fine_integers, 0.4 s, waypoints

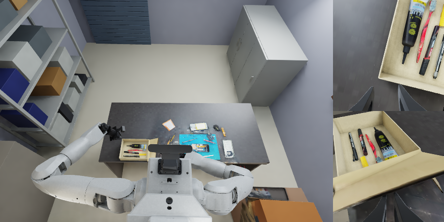R 398 83 78, 34 82 -46, 92 -39 -2, 9. L 488 390 130, 11 -40 -91, -97 -25 -1, 29. Camera -118 12 1424, 55 1 -83, 1 -100 0
39847,8348,7826,-19108,-12426,-11410,899,48812,38975,12994,22420,-17425,4986,2936

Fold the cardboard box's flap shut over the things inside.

42386,11880,12527,-17802,-14298,-10211,968,48792,38960,12982,22419,-17424,4982,3010
